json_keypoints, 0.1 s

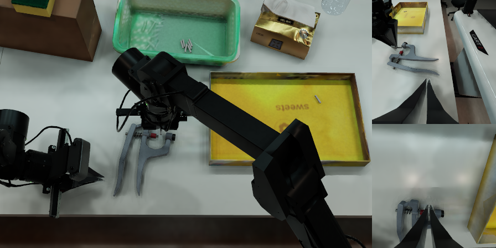R 349 41 27, 10 1 -99, 0 -100 -1, 3. L 230 162 42, 0 -82 -57, -100 1 -1, 0. Camera 3 3 850, 39 -2 -92, 0 -100 2
{"right": {"points": [337.3, 39.5, 146.6, 349.5, 52.0, 27.4, 349.4, 29.3, 27.1]}, "left": {"points": [230.3, 261.0, 110.0, 219.8, 162.6, 41.5, 239.8, 162.4, 41.7]}}

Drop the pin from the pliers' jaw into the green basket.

{"right": {"points": [346.5, 30.3, 189.6, 364.4, 43.8, 71.2, 364.9, 23.8, 70.7]}, "left": {"points": [220.4, 246.8, 118.5, 222.5, 152.5, 43.6, 242.2, 155.8, 42.7]}}
